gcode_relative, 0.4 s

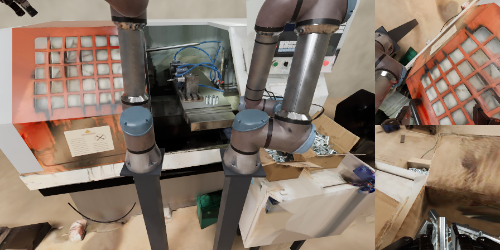R 103 -488 95, -45 -27 -85, -52 86 0, 28. L 121 545 713, 41 -26 -87, 53 85 0, 88. Camera -564 13 732, 84 1 -55, 1 -100 0

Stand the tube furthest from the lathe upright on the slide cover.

T1 G91 G1 X0.3 Y-0.1 Z-6.7 A0.0 B0.0 C0.0 S28.1
